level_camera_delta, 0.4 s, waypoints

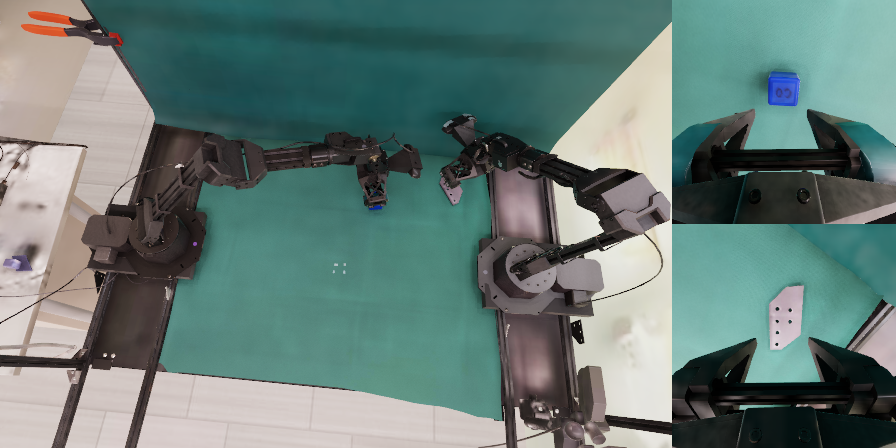R 358 948 518, -5 99 11, 90 -1 44, 61. L 113 949 477, 11 99 1, 16 -1 -99, 61. Camera 1026, 2 93 37, 100 -2 0

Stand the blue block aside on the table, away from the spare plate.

R502511508492503496500 L504479500501500496500
